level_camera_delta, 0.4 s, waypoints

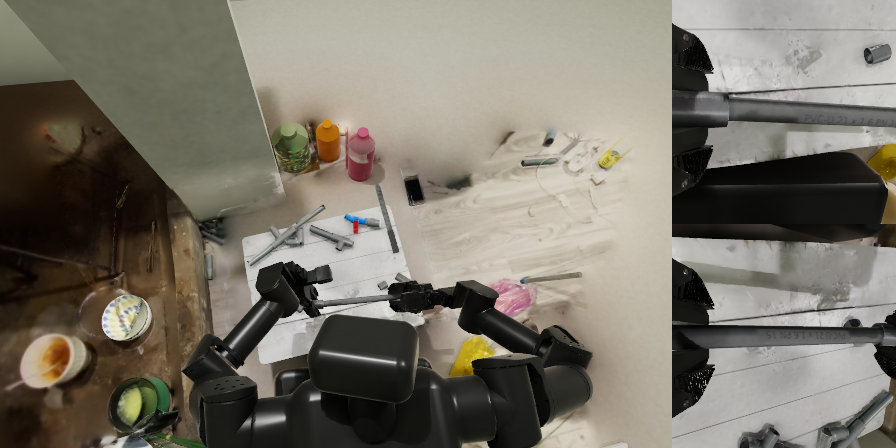R 168 1367 274, -60 79 15, -9 -25 96, 20. L -85 1367 249, 34 92 -19, 14 -25 -96, 29. Camera 1509, -1 93 37, 100 1 0

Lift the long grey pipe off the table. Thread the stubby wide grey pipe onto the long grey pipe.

R500500500500500500480 L505504501477496485471
